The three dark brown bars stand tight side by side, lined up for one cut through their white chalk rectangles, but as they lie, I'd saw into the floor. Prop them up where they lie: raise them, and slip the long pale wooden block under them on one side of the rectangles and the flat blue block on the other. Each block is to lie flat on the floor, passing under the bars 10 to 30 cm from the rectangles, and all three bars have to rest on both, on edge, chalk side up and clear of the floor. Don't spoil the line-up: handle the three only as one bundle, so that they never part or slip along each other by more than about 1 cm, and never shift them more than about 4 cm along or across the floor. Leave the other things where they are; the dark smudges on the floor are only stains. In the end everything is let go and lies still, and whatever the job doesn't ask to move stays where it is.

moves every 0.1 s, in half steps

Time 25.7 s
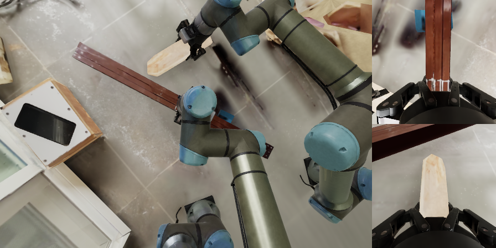C599 R530700313472594482446500584076 L529686255500600500453500412060

R430500432500486500490
R428500433500484500490
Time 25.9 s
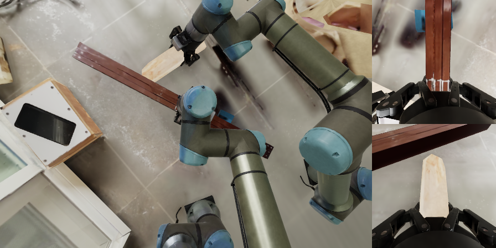C599 R525700308472594480443500582076 L529686255500600500453500412060

R430500435500484500490
R430498435500484500490
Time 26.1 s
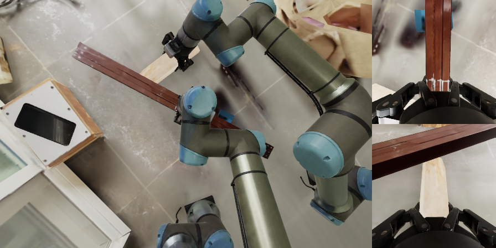C599 R519700302473594479439500579076 L529686255500600500453500412060

R432500435500486500490
R434500439501488501490
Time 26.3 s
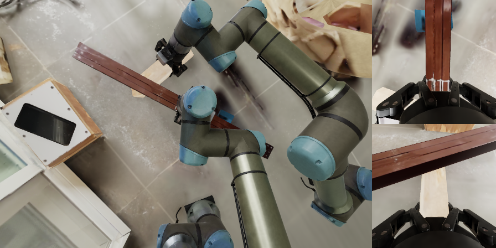C599 R511700294475594477434500575076 L529686255500600500453500412060

R450504453501492501490 L500518500501500501490
R464504468 L500534500501500504490
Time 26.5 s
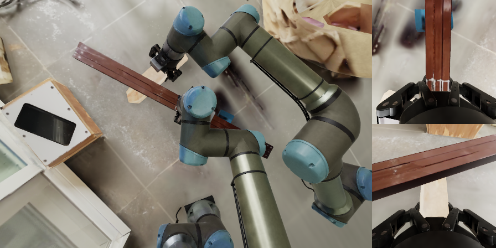C599 R507700290475594477432500574076 L529688255499600500453500412060

R485504487 L499540499
R493502496 L500530500
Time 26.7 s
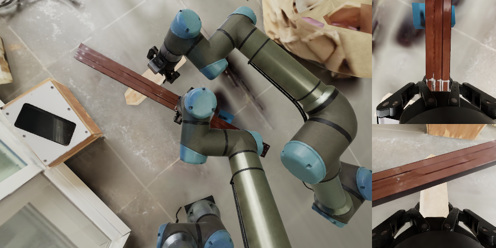C599 R505701289475594477432500574076 L529691255498600500453499412060

L500516500
L500508500
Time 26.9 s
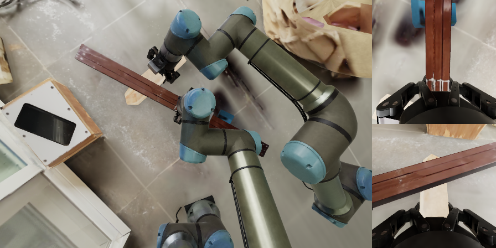C599 R505701289475594477432500574076 L529692255498600500453499412060

hold
hold
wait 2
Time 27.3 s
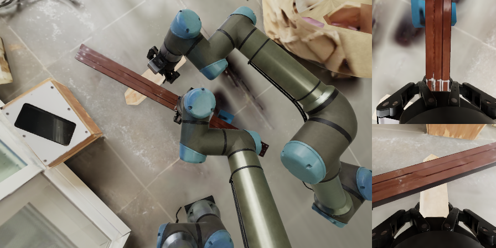C599 R505701289475594477432500574076 L529693255498600500453499412060

R500500500500500500514 L500500500500500500527
R500498500500500500512 L500498500500500500527
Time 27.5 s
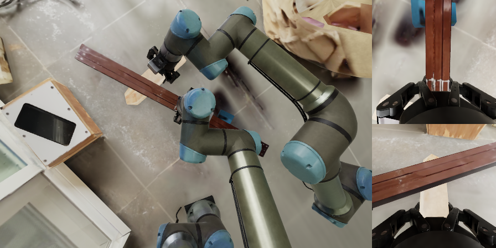C599 R505701289475594477432500574078 L529693255498600500453499412063

R500498500499500499512 L500498500500500500527
R500498500499500499508 L500498500500500500520
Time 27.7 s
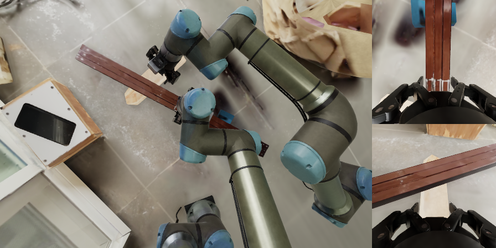C599 R505700289475594477432500574087 L529693255498600500453499412084

R507470507 L500466500500500500507
R515446513 L500434500
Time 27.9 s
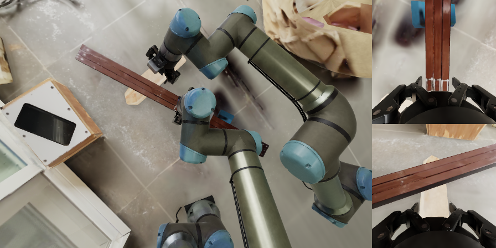C599 R505700289475594477432500574087 L529692255498600500453499412087

R519398517 L500388500
R515370522 L500368500
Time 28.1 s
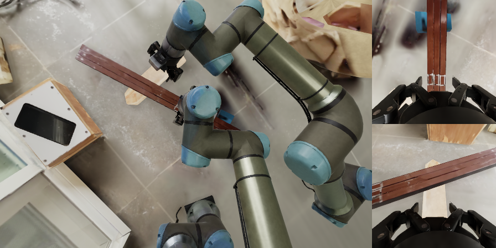C599 R507690290476594476432501573087 L529680255498600500453499412087

R508380514 L500380500
R505408509 L500408500
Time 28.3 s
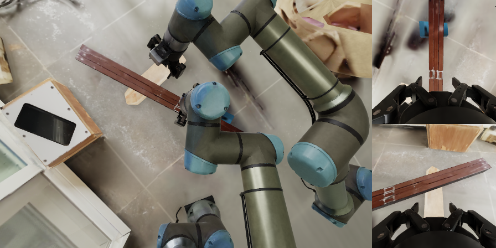C599 R507681291476594477432501573087 L529670255498600500453499412087

R503452506 L500456500
R503474506 L501478501
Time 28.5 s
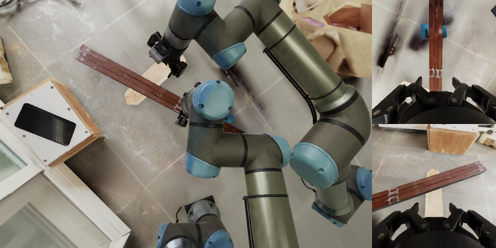C599 R508676291476594477432501573087 L529665255498600500453499412087

R503492506 L500500500
R504498504
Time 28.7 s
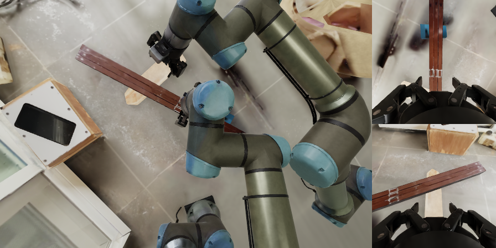C599 R507675291475594477432500573087 L529665255498600500453499412087

R504498504
R503494506
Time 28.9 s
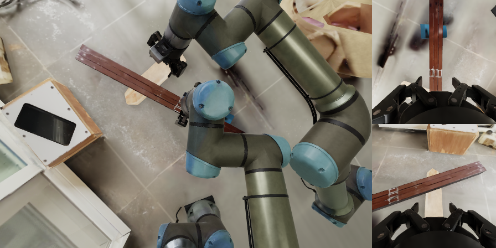C599 R508676291475594477432501574087 L529665255498600500453499412087

R501494504
R500496503
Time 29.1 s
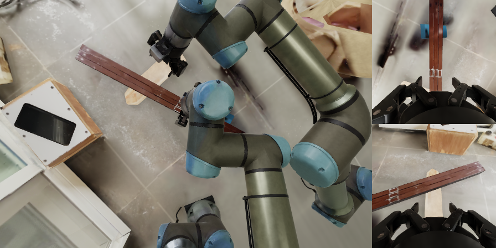C599 R508675291475594477432500574087 L529665255498600500453499412087

hold
hold
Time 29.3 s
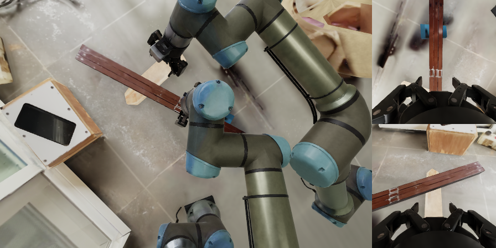C599 R508675292475594477432500574087 L529665255498600500453499412087

hold
hold
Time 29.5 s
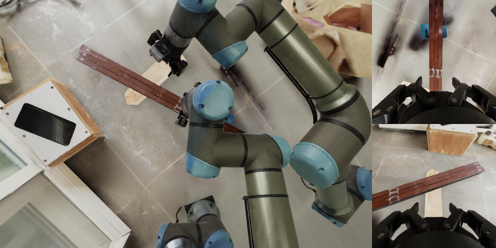C599 R508675292475594477432500574087 L529665255498600500453499412087

hold
hold
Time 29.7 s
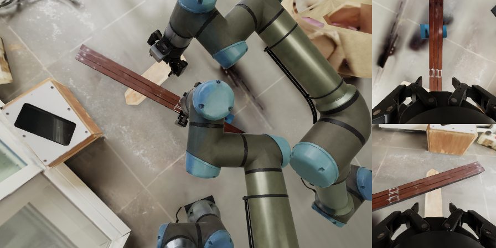C599 R508675292475594477432500574087 L529665255498600500453499412087

hold
hold
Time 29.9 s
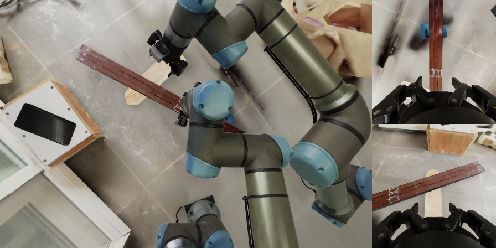C599 R508675292475594477432500574087 L529665255498600500453499412087

hold
hold
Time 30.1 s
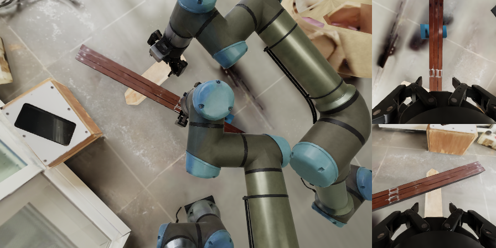C599 R508675292475594477432500574087 L529665255498600500453499412087

hold
hold
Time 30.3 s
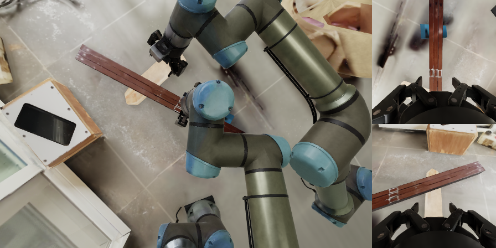C599 R508675292475594477432500574087 L529665255498600500453499412087

done
